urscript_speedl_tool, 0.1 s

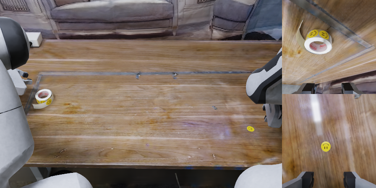R 449 752 632, 2 100 0, 19 0 98, 39. L -445 727 788, 67 59 45, -57 1 82, 34. Camera 846, 0 72 69, 100 0 0

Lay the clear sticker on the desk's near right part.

speedl(in_tool([0.000, 0.000, 0.000, 0.00, 0.00, 0.00]), a=5) # right
rq_move(127) # right
speedl(in_tool([0.000, 0.000, 0.000, 0.00, 0.00, 0.00]), a=5) # left
rq_move(144) # left
